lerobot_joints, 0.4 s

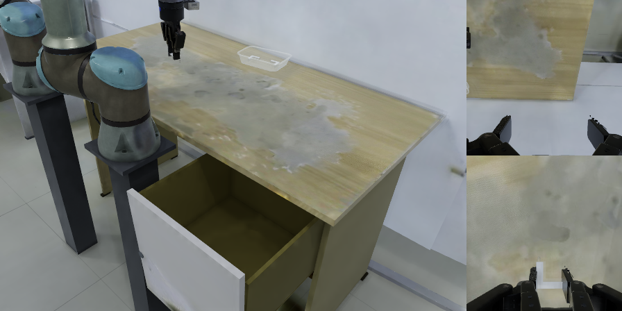R joints 106 -88 128 -131 -90 -147, 360 14 67, 0 0 -100, -28 -96 0, 32. L joints 73 -127 111 -103 -81 -16, 372 297 423, 49 2 -87, -3 100 0, 88. Camera -457 -972 578, 61 53 -58, 67 -74 3
{"right_j1.pos": 106.0, "right_j2.pos": -87.7, "right_j3.pos": 128.1, "right_j4.pos": -130.9, "right_j5.pos": -89.9, "right_j6.pos": -146.7, "right_grip.pos": 36, "left_j1.pos": 72.6, "left_j2.pos": -127.2, "left_j3.pos": 111.4, "left_j4.pos": -103.1, "left_j5.pos": -81.3, "left_j6.pos": -15.7, "left_grip.pos": 100}

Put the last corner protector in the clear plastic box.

{"right_j1.pos": 96.5, "right_j2.pos": -81.3, "right_j3.pos": 117.5, "right_j4.pos": -126.7, "right_j5.pos": -89.6, "right_j6.pos": -132.5, "right_grip.pos": 1, "left_j1.pos": 72.6, "left_j2.pos": -127.2, "left_j3.pos": 111.4, "left_j4.pos": -103.1, "left_j5.pos": -81.3, "left_j6.pos": -15.7, "left_grip.pos": 100}
